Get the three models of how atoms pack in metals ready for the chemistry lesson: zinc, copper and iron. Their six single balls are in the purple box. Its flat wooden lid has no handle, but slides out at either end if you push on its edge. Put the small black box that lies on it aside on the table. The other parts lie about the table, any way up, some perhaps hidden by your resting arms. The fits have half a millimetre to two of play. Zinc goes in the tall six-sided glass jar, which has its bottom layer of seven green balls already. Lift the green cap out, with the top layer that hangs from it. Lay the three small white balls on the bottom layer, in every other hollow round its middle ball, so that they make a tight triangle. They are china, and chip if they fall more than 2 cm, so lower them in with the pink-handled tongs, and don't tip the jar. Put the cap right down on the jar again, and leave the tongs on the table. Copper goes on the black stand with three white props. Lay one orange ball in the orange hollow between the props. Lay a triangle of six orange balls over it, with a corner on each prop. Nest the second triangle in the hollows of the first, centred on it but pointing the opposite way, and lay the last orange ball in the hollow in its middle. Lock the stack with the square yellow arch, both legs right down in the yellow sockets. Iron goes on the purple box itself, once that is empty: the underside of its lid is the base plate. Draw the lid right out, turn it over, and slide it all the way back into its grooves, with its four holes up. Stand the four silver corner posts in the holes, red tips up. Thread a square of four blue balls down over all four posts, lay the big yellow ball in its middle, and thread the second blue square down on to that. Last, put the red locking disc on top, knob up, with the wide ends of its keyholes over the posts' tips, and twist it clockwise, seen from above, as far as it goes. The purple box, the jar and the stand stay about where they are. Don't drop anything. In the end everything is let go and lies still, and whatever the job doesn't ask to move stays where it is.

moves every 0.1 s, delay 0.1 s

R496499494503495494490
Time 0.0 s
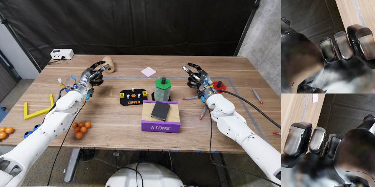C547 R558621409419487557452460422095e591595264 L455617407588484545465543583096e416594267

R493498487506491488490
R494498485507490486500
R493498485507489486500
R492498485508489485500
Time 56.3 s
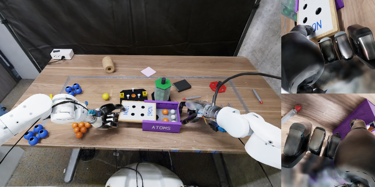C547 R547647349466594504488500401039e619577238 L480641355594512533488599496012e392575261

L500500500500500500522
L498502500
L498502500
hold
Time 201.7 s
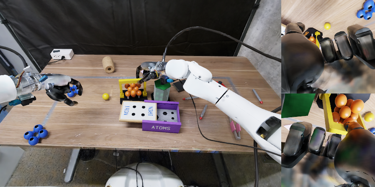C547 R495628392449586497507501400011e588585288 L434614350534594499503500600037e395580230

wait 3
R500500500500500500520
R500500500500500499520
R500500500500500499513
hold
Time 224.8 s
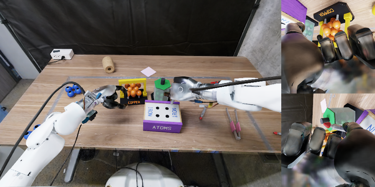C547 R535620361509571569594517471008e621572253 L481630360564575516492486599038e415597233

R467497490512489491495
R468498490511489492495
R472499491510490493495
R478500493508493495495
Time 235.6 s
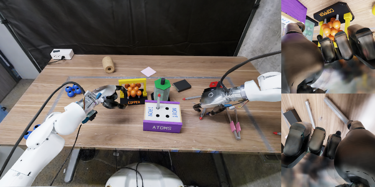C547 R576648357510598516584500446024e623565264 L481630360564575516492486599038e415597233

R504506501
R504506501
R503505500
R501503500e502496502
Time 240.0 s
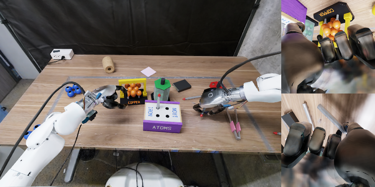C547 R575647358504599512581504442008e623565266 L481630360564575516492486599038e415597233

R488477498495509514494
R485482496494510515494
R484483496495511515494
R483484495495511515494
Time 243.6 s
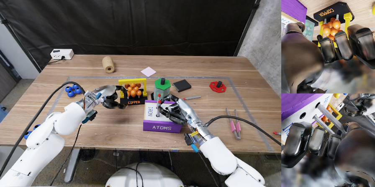C547 R518621346407519533466498406008e598591220 L481630360564575516492486599038e415597233

R500497502
R501496502
R501497501
R501497501
R501497501
R501498501
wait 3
R500500500499500501494
hold
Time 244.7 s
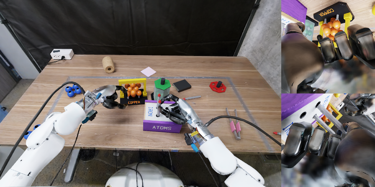C547 R519620346407518533466498406008e597592220 L481630360564575516492486599038e415597233

R499502499
R499504499
R500506499
R500506499
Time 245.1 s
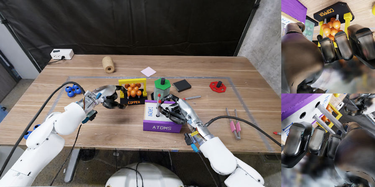C547 R519621346407518533466498406008e597592220 L481630360564575516492486599038e415597233

R500506500
R499506500
R499507500
R499508500
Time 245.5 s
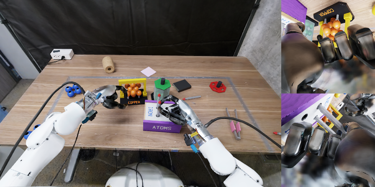C547 R518622346407517533466498406008e597592220 L481630360564575516492486599038e415597233

R500506500
R500503500
hold
hold
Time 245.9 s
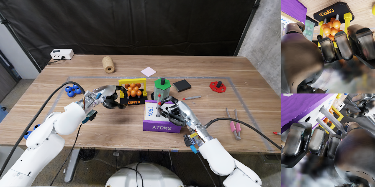C547 R519623346407518533466498406008e596592221 L481630360564575516492486599038e415597233

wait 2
R499501500499501500522
R499501500499501500522
R500501499500500500515
hold
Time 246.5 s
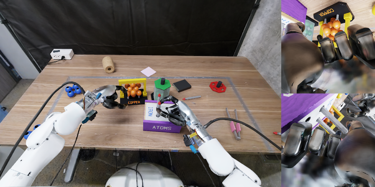C547 R518623346408517534465497406024e596593221 L481630360564575516492486599038e415597233

hold
hold
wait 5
R507495496
R514490492
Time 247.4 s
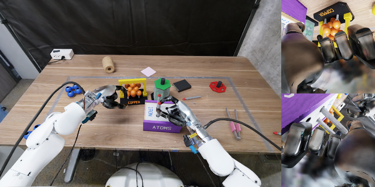C547 R520622345407518534465497406025e599590219 L481630360564575516492486599038e415597233

R525488490500499498500
R532488488499498495500
R530491490499499495500
R531497492499498492500
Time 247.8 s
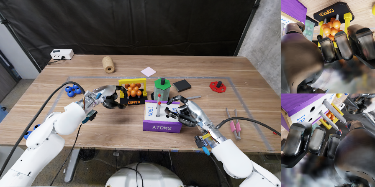C547 R530618341408523531467498406025e606583216 L481630360564575516492486599038e415597233

R534503494499496489500
R540504497499496487500
R526502499500498492500
R525503498500497492500
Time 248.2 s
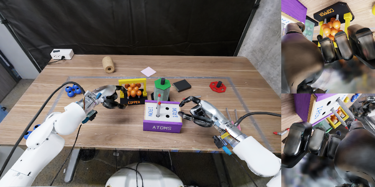C547 R541619340410535528471501404025e614576215 L481630360564575516492486599038e415597233

R531506497499496490500
R541507499498496488500
R527504500499498493500
R526504499499498492500
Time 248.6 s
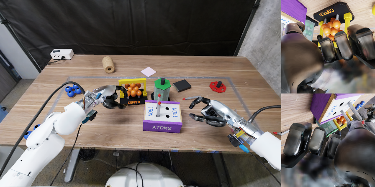C547 R553622338414547521477502403025e620568216 L481630360564575516492486599038e415597233

R531506497499496490500
R540506499499496488500
R528504501499498492500
R527505500499498492500
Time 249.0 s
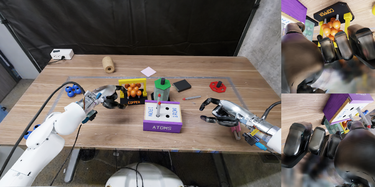C547 R564624338420558516482503402025e623563217 L481630360564575516492486599038e415597233

R531506498499496490500
R540507499499496488500
R527504501500498492500
R527504501499498492500
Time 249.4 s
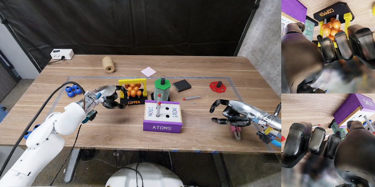C547 R575626337427567512487504401025e625559218 L481630360564575516492486599038e415597233

R531506498499497490500
R539506500499497488500
R526504500499498493500
R526503501500498493500
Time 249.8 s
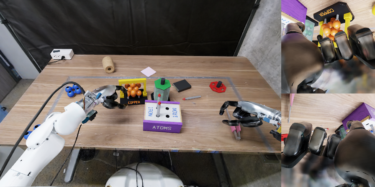C547 R586629336436576507493503400025e627556220 L481630360564575516492486599038e415597233

R531506499499496490500
R539506500499496488500
R526503501500498493500
R526503501499500493500
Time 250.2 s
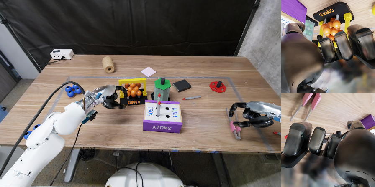C547 R597631335445583504497503400025e628554222 L481630360564575516492486599038e415597233

R531506499499500490500
R538506500499501488500
R524503500499501493500
R524503501499502493500
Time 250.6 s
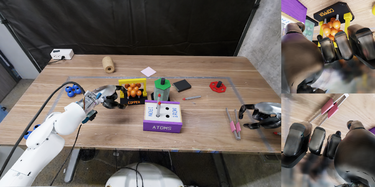C547 R608633334456590502498501400025e629552222 L481630360564575516492486599038e415597233

R531506499499503489500
R538506499499504488500
R523502500500503494500
R523503500499503493500
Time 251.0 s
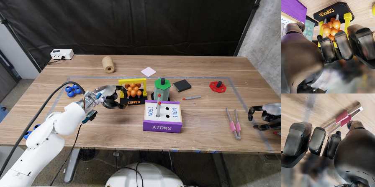C547 R618636334468595502495500400025e629551221 L481630360564575516492486599038e415597233

R531507498498503490500
R537507499499504488500
R523504500500503493500
R522504499500503493500
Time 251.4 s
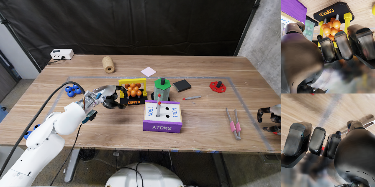C547 R630639333482598501491499400025e629551221 L481630360564575516492486599038e415597233

R529507498499503490500
R536508498499504489500
R522504499499502494500
R523505499499503493500
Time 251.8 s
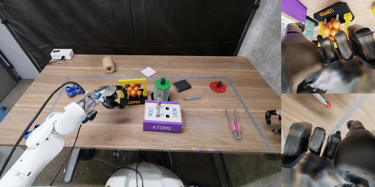C547 R641642332494600499487499401025e629551220 L481630360564575516492486599038e415597233

R529507500499503490500
R530508500499503490500
R521506500499502493500
R516507500500502495500
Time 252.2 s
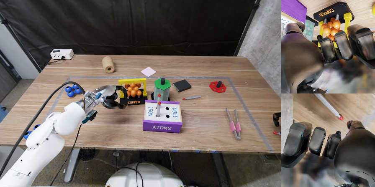C547 R651645331507600498484499401025e629551221 L481630360564575516492486599038e415597233

R513509500500502496500
R511510499499502497500e502498505
R509508500499501497500e502497505
R507506500
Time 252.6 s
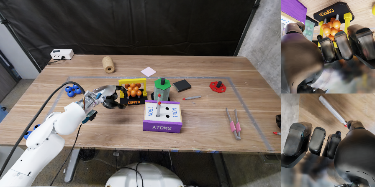C547 R655648332512599497482499402025e629551222 L481630360564575516492486599038e415597233

R506507498500501498500
R507506499500501497500
R506505500
R505505501500501498500
